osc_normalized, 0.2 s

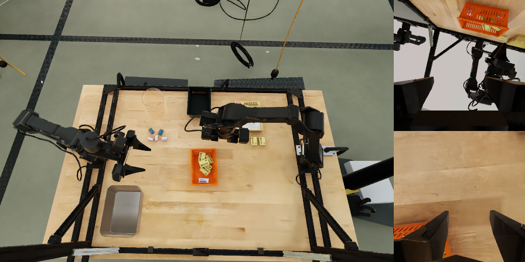R 69 -83 83, 3 1 -100, -8 -100 -2, 37. L -57 211 200, -15 -97 -21, 96 -10 -25, 80. Camera -295 25 1009, 40 0 -92, 2 -100 0

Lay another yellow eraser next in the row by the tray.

[-0.085, 0.188, 0.016, -0.013, 0.047, -0.031, 0.05, 0.000, 0.000, 0.000, 0.000, 0.000, 0.000, -1.00]
